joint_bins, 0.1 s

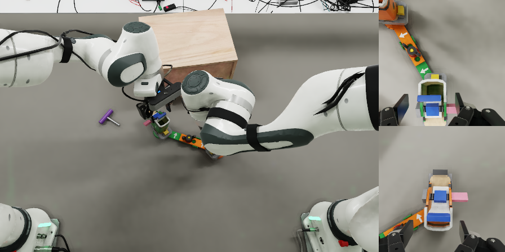R joints 32 11 26 -124 -13 121 119, 282 -118 142, -2 -24 -97, -78 -61 16, 72. L joints -5 25 -43 -113 2 126 93, 367 73 145, -26 -10 -96, -62 78 9, 72. Camera -60 -3 1028, 40 -3 -92, -3 -100 2

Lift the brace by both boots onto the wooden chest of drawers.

128 129 128 126 126 130 131 205 128 129 128 127 129 130 128 205
